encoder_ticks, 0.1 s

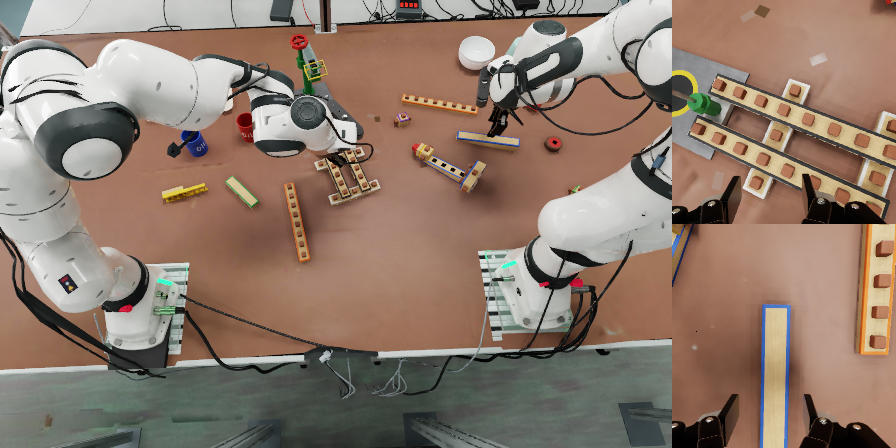R joints -4 6 6 -147 -3 152 -68, 445 -500 77, -1 0 -100, 96 -29 -1, 58. L joints -51 22 -5 -123 36 157 -38, 357 4 101, 33 -14 -93, -74 -66 -16, 54. Camera -257 11 1030, 39 -1 -92, -5 -100 -1
2008,2112,2122,373,2012,3782,1279,58,1467,2295,1990,645,2458,3838,1614,54

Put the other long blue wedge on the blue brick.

2008,2112,2122,373,2012,3782,1279,57,1514,2233,1952,586,2393,3803,1725,54
